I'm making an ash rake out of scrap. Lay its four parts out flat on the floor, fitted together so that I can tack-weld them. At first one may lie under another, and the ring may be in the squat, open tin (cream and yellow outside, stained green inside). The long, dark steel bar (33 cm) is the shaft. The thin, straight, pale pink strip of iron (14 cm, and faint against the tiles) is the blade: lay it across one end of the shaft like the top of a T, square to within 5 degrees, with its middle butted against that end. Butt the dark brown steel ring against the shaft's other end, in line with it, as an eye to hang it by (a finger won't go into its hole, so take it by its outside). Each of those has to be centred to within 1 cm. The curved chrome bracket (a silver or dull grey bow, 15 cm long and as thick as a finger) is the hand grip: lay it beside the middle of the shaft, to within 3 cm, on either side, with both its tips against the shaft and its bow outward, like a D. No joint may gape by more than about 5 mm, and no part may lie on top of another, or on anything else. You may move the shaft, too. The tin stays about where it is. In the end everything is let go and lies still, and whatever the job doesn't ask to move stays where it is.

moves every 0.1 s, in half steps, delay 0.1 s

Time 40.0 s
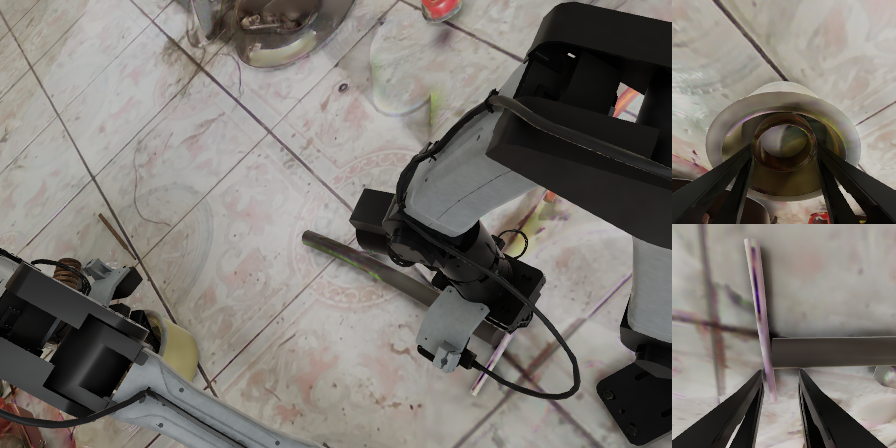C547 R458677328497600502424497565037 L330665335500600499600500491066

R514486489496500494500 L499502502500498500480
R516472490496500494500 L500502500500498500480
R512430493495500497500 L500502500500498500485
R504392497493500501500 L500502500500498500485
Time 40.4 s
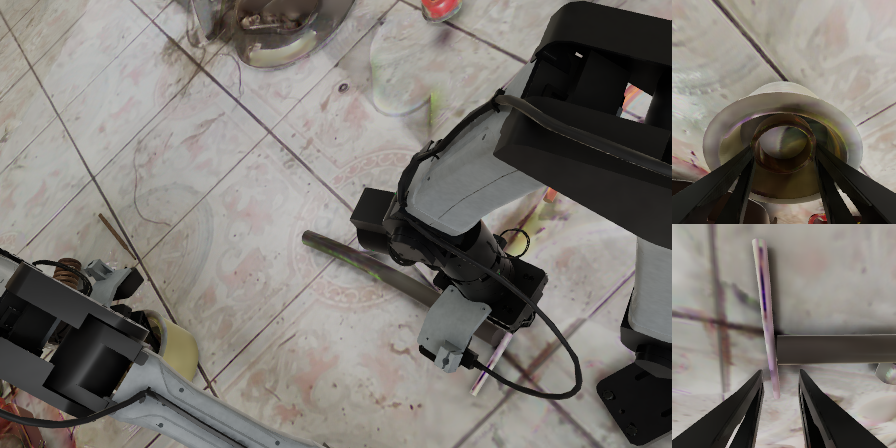C547 R459675327498600501424498565037 L330665335500600499600500491061

R488368501475504515540 L500486500500498500485
R487368496456508523540 L500470500
R494404484450504521540 L500436500
R497434470454498518521 L499406502
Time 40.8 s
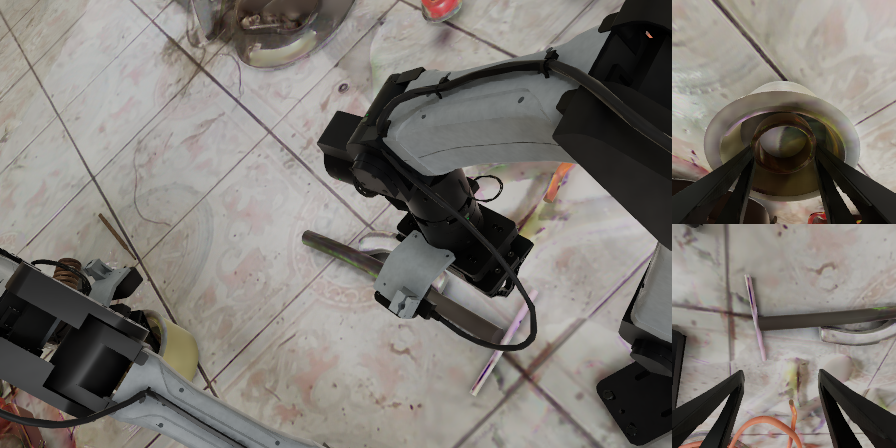C547 R455656333486599496430493571081 L329664335500600499600500491061

R501470461463492509512 L509404504498496499490
R499486464473492505500 L527422504495492493490
R499490475483494503500 L568474526492476485490
R496490480488496501500 L597512548491460482490
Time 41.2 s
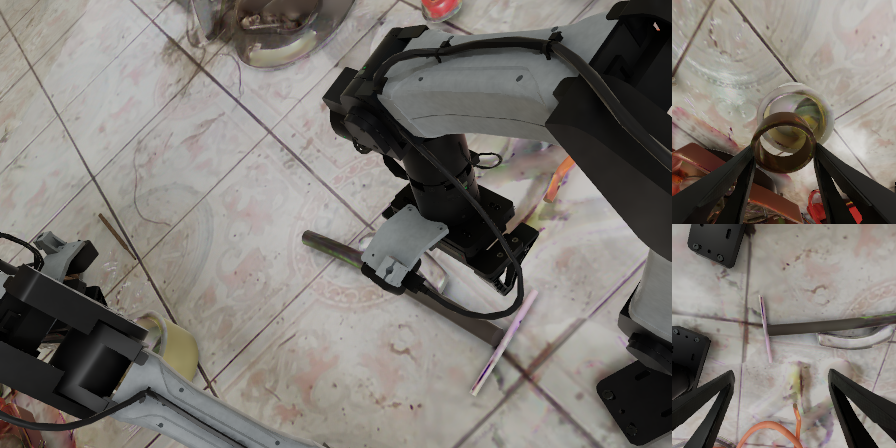C547 R455651330481597483429499571097 L327645337493600504600507494061

R496490485490498502500 L630540584492444480490
R497492488491498500500 L641526608498432490490
R498492490493498501500 L633510621504420502490
R498496495 L626504622505412507490
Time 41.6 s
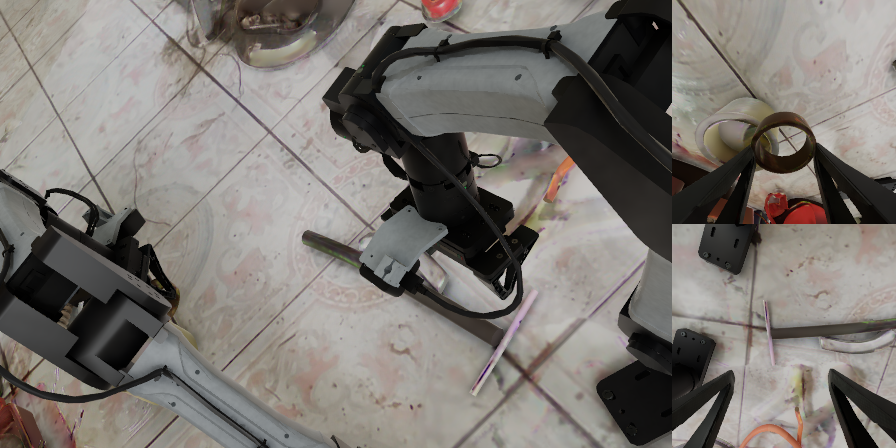C547 R455650329481596480429500570097 L348651349503600496599497515061

R500498496 L622510620506408505490
L624520617505406503490
L614528605504412500490
L604538594503418499490
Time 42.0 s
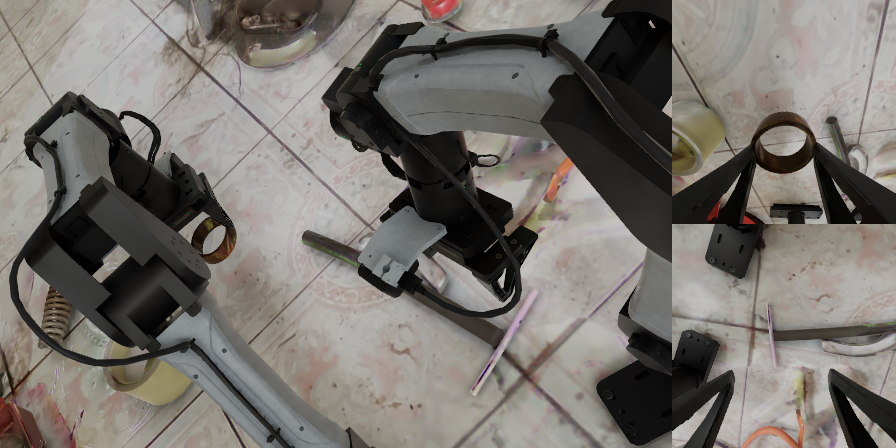C547 R455650328481596478428502570097 L369652368500600500587500550061

L568570570499434497490
L542600551498448499490
L517604528496466498490
L504596515496478500490
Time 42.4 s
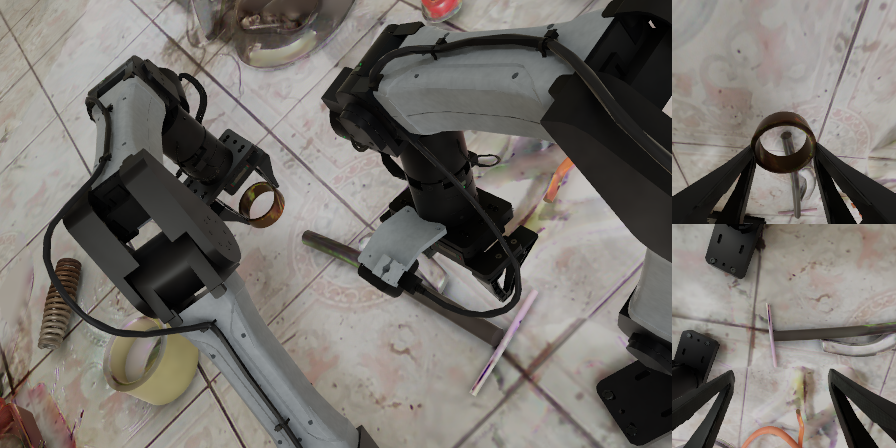C547 R455650328481596478428502570097 L383658378501600501570498572061

L497566516499488502490
L498544514499494502490
L497532510
L502528505
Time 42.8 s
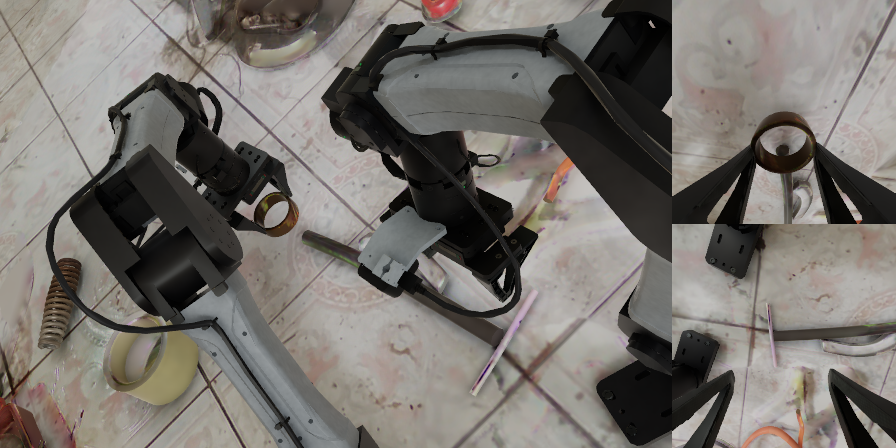C547 R455650328481596478428502570097 L383665379501600502565498576061

L504528502
L504530502494498499490
L500526500
L498516499
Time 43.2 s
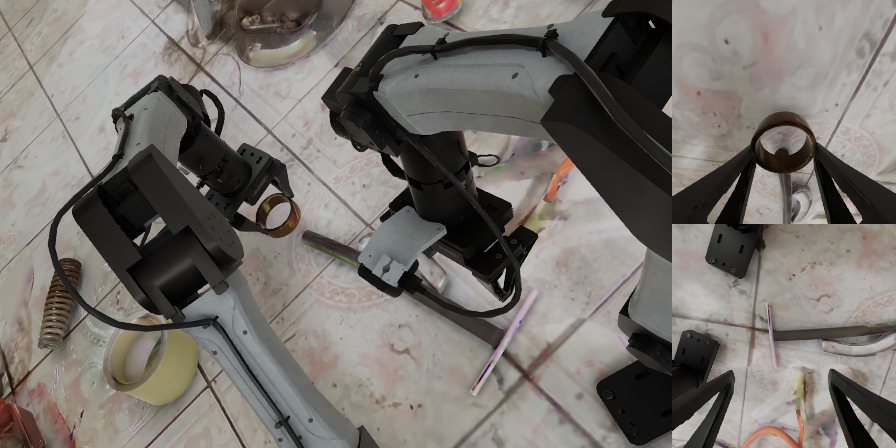C547 R455650328481596478428502570097 L382667379501600501564498577061

hold
L497496501
L497494501
L499494502
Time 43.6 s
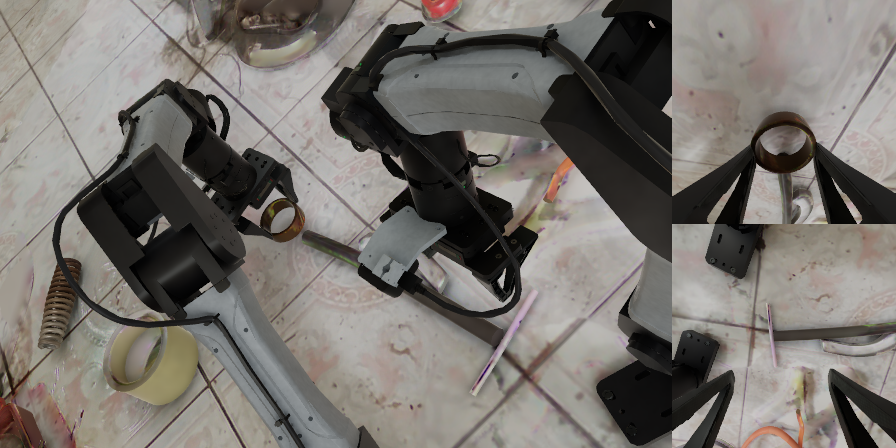C547 R455650328481596478428502570097 L382669379502600500564499577061

L499494502
L499494502
L499494502
L501494503
L499494502
L500496500
hold
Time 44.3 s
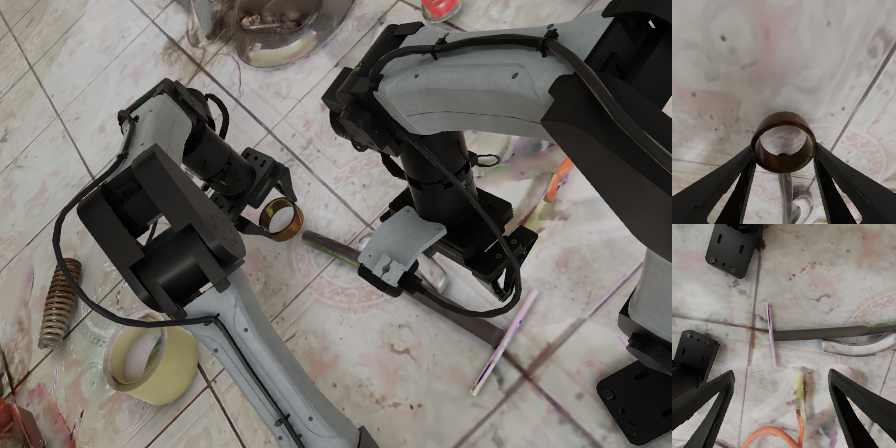C547 R455650328481596478428502570097 L382669379501600500564499577061

hold
L504508497
L504520495
L508532493
L511540487
L514528489
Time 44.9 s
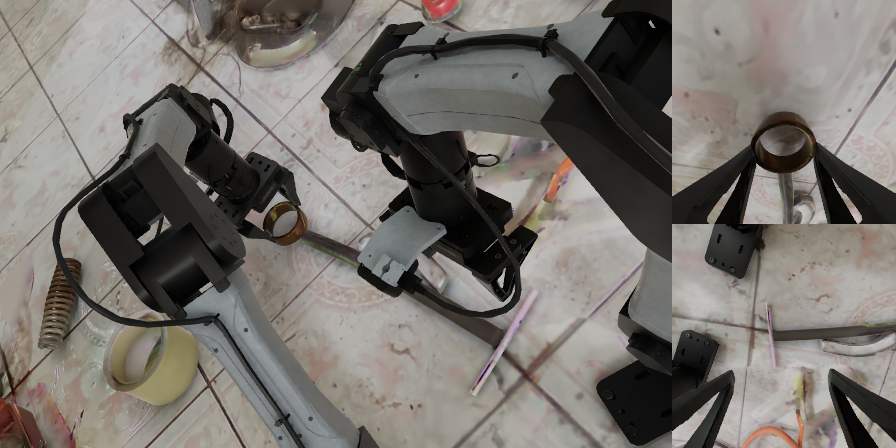C547 R455650328481596478428501570097 L383672378501600499564500577061

L514510493
L513500495
L514500493
L512500494
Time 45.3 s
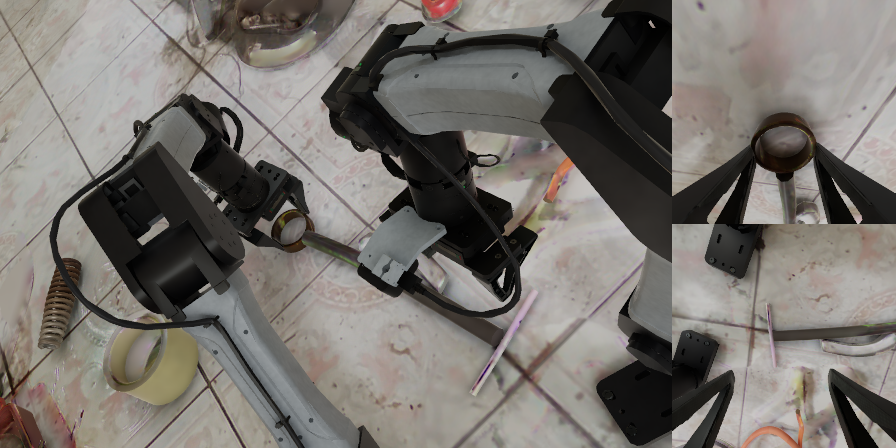C547 R455650328481596478428501570097 L384675377501600499564500577061

L509500495
L509500495
L509500495
L509500495
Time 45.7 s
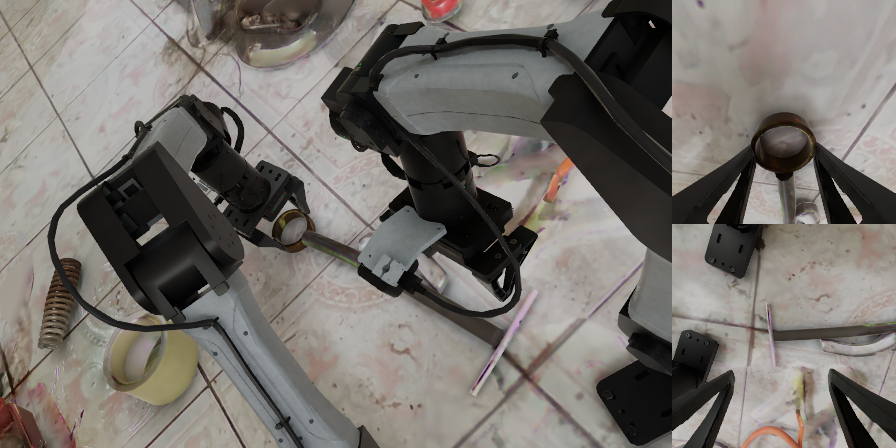C547 R455650328481596478428501570097 L384675377500600500564500577061

L509500495
L508500497
L508500497
L506500496
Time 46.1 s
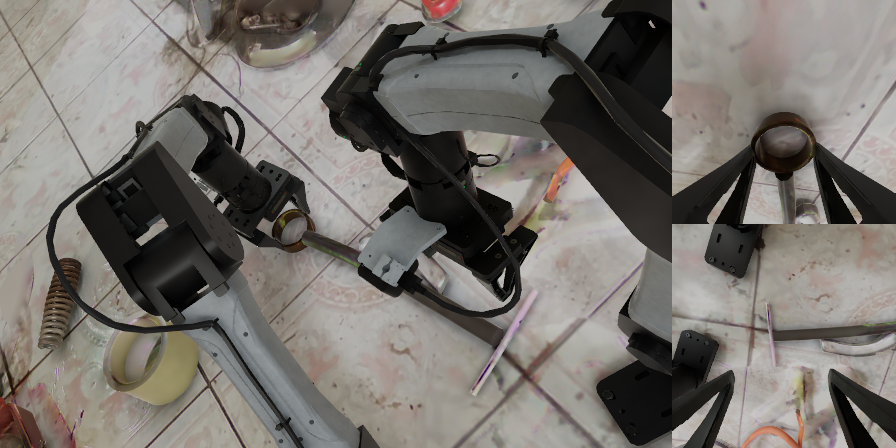C547 R455650328481596478428501570097 L384675377499600501564500577061

L504500495
L504500495
L504500495
L504500495
L504500495
L504500495
L504500495
L504500495
L504500495
L504500495
L504502497
hold
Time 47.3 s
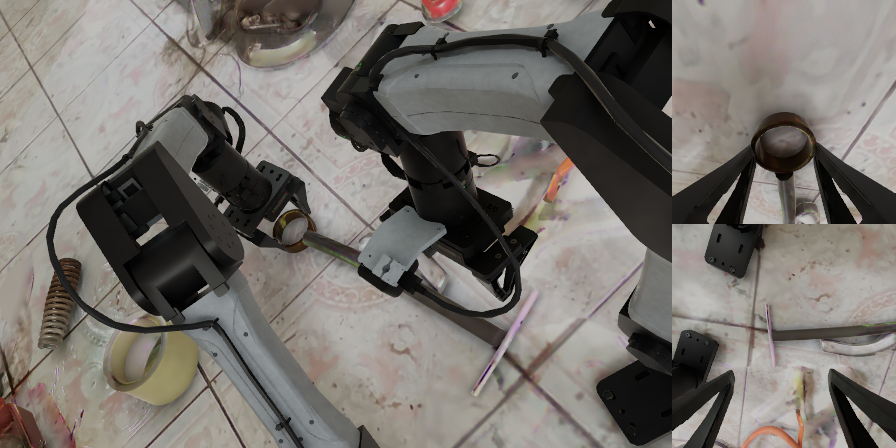C547 R455650328481596478428501570097 L385675376500600500564500577061

hold
hold
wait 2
L500500500500500500531
L500500500500500500531
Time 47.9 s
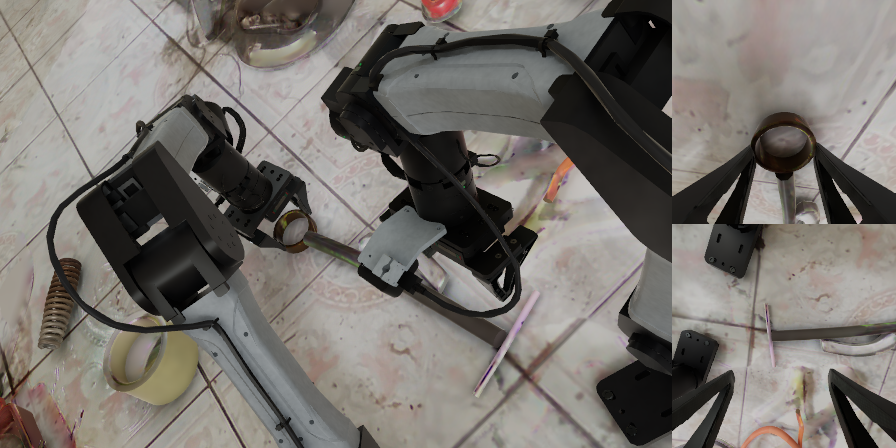C547 R455650328481596478428501570097 L385675376501600500564500577065

L496500503501500503522
L484500510504498506500
L481500511505498507500
L481500511505498507500
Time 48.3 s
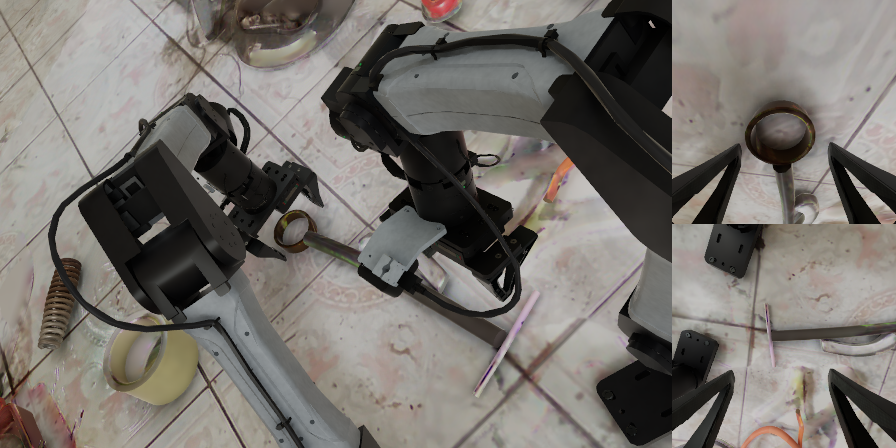C547 R455650328481596478428501570097 L387675375504600497564500577091

L483500512505498507500
L487486509504498506500
L491474505
L495440502
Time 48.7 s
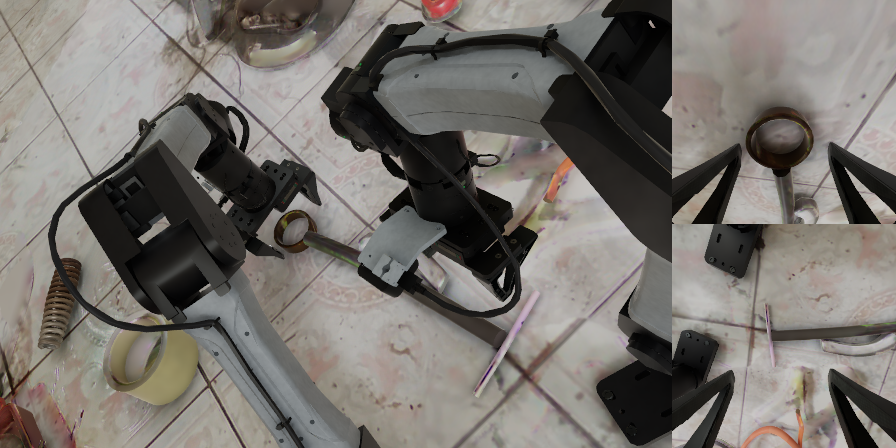C547 R455650328481596478428501570097 L386675376502600499564500577091

L497406501
L507376477507500508500
L520362445511500514500
L532360411515500520507
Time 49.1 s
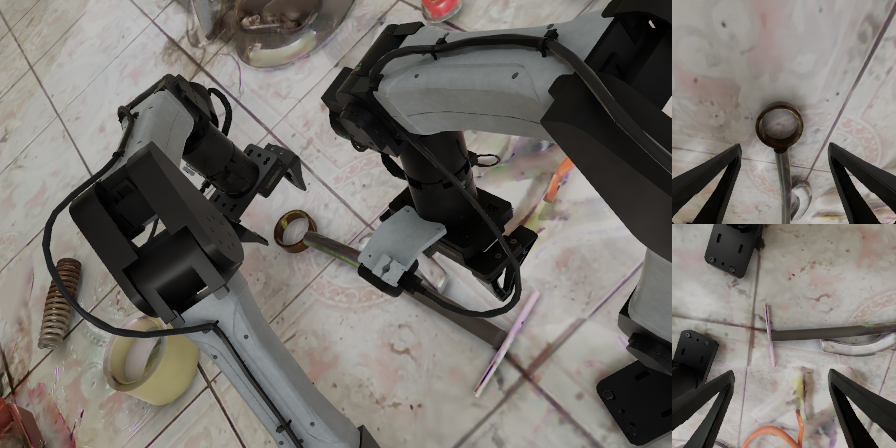C547 R455650328481596478428501570097 L386663376499600502564499577091

L536368397518498527507
L535390408518498527500
L527408424517498526500
L515438450512498521500
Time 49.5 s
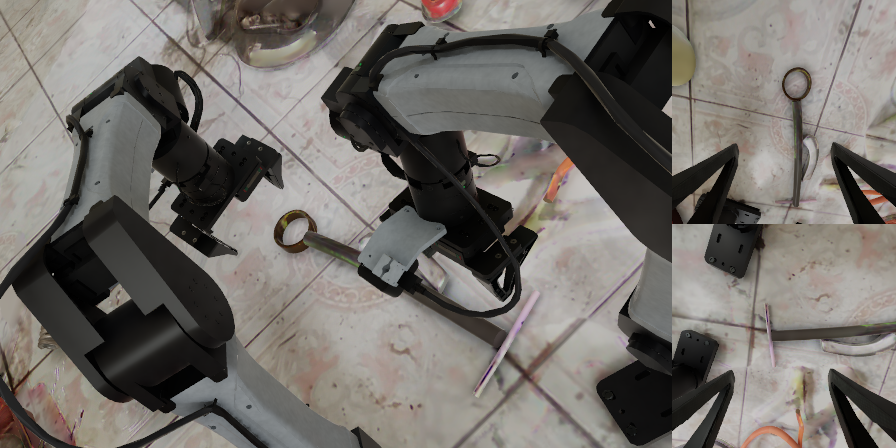C547 R455650328481596478428501570097 L392640359487598513564498577097

L508464464506498516500
L502490481498498508500
L500502491
L497506496
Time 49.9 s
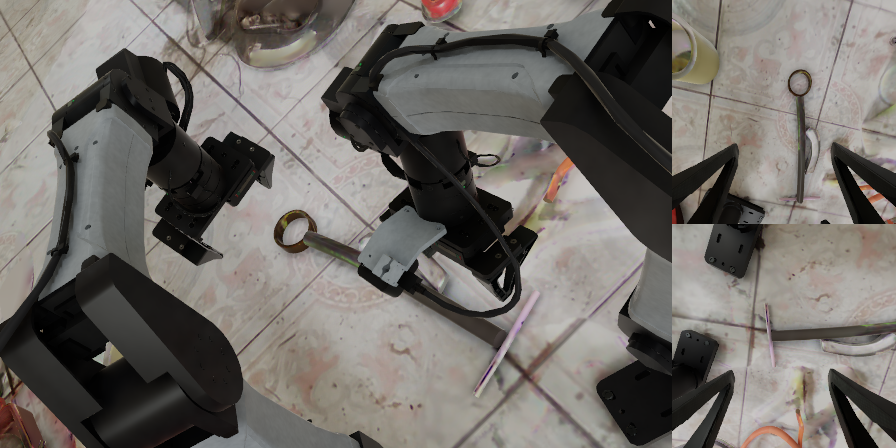C547 R455650328481596478428501570097 L394633354479596518564499577097

L499506497
L501506498
L501506498
L500506500
L500506500
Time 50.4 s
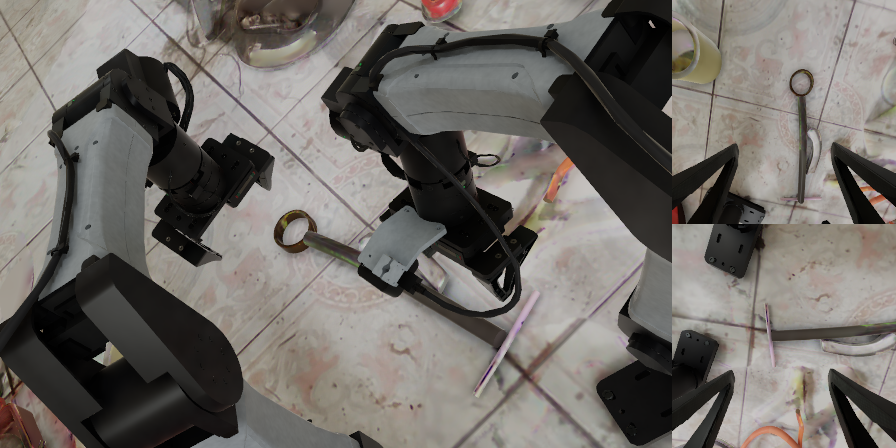C547 R455650328481596478428501570097 L394633354479596518564500577097

L500506500
L500506500
L502506501
L500504500
L500504500
hold
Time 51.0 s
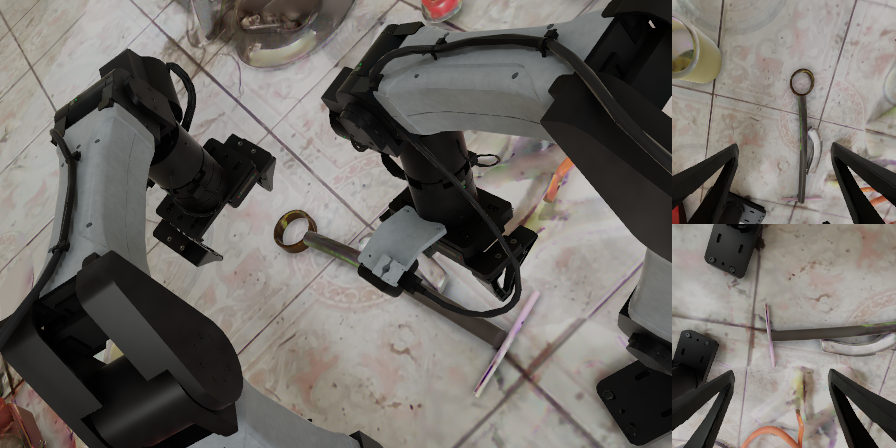C547 R455650328481596478428501570097 L394633354479596517564501577097

hold
hold
hold
hold
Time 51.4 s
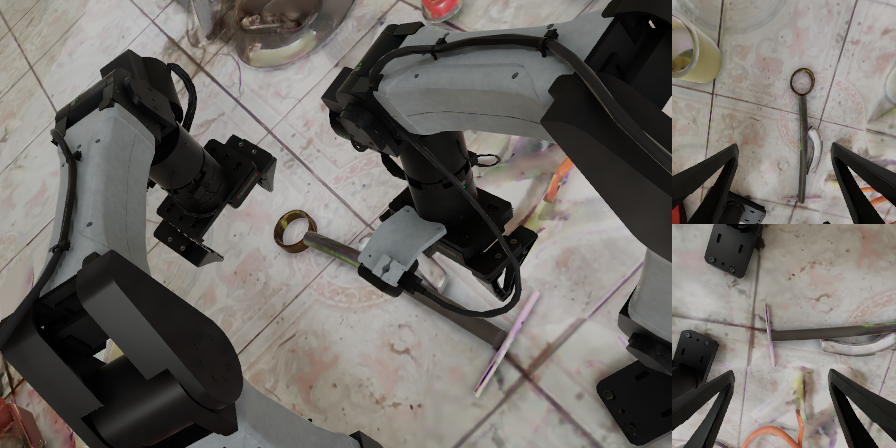C547 R455650328481596478428501570097 L394634353479596517564501577097

hold
hold
hold
hold
